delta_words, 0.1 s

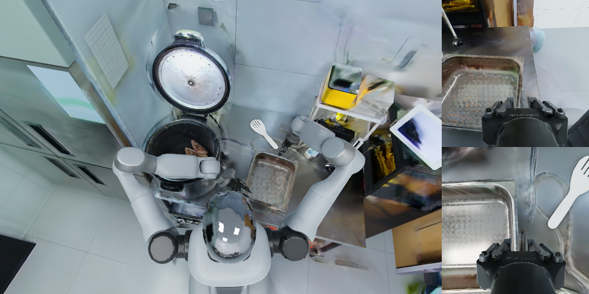R 318 1242 711, -17 98 7, 41 1 91, 28. L 122 1204 440, 68 72 -17, -26 2 -97, 28. Camera 1374, -2 85 52, 100 2 0

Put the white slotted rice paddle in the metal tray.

R left 3 up 6 away 12 tipaway 1 cw 2 tipleft 1 open 1 L left 24 up 28 near 4 tipnear 1 ccw 2 tipright 4 open 1
